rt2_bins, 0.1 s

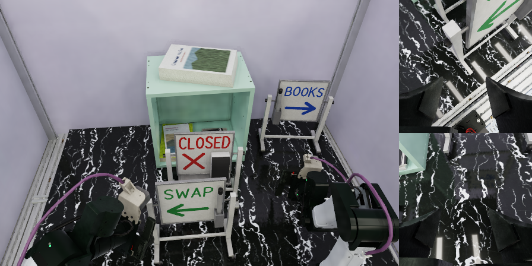R 379 -330 55, 94 -2 -34, -8 -98 -16, 87. L 157 162 191, 63 -51 -59, -62 -78 1, 77. Camera -261 44 926, 73 -6 -68, -9 -100 0

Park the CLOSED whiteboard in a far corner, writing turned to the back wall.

0 128 128 128 128 128 128 0 134 133 129 127 127 122 31
